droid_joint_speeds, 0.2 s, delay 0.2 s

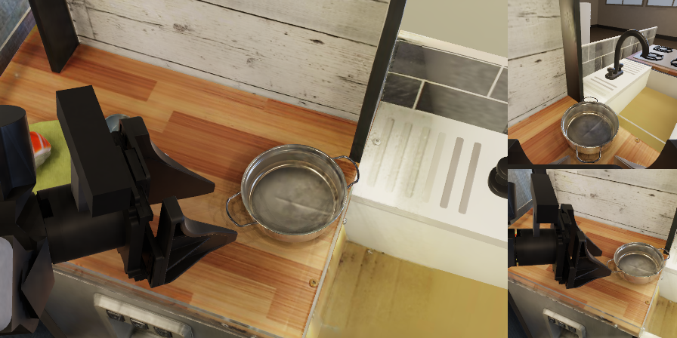R joints 23 85 10 39 68 33, 264 -49 45, 64 -73 -22, -75 -66 3, 50. Camera 15 -171 596, 48 16 -86, 32 -95 0

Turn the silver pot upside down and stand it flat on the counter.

[-0.09, 0.26, 0.00, 0.37, -0.08, -0.12, 0.32]
